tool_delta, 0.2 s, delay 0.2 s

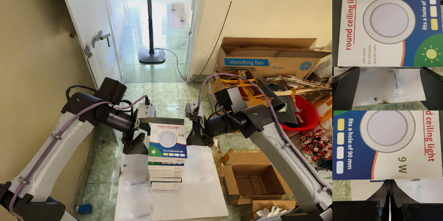R 82 526 316, -86 51 0, 3 6 100, 0. L -55 514 317, 82 58 -3, -2 -3 -100, 87. Camera 835, 1 75 66, 100 -2 0

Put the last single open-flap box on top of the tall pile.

R523495491498509488500 L516502499501506508501
